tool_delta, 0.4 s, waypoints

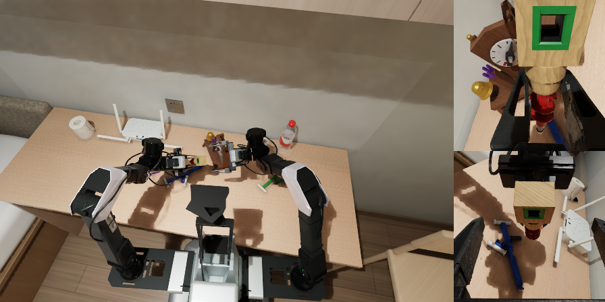R -40 758 472, -99 11 -7, -12 -53 84, 90. L -110 798 484, 89 34 30, 8 52 -85, 26. Camera 989, 1 83 56, 100 -2 0

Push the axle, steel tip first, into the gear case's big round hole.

R498496505501500499497 L501500499500500501474
